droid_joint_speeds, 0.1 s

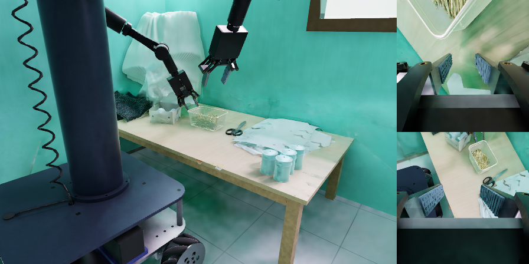R joints -22 34 -103 88 47 -29, 401 -134 270, 17 48 -86, 95 -32 1, 70. L joints 36 89 -27 -60 32 79, 638 210 53, 44 -15 -89, -77 45 -45, 46. Camera -319 -758 452, 67 65 -36, 70 -72 0

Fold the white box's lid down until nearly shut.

[0.00, 0.00, 0.00, 0.00, 0.00, 0.00, 0.15, -0.04, -0.10, -0.16, -0.23, 0.16, 0.41, 0.43]
